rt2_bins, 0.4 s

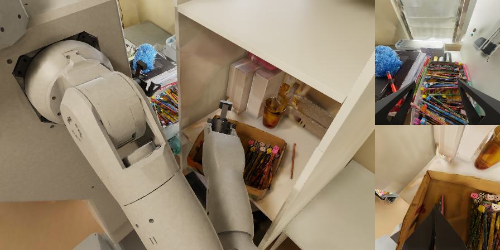R 430 -152 314, 56 38 -73, 50 -86 -6, 0. L 439 257 316, 93 2 -38, 1 -100 -3, 89. Camera -124 -527 1053, 48 48 -73, 70 -71 0

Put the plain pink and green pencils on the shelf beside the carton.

0 131 121 113 126 132 124 142 128 128 128 128 128 128 2
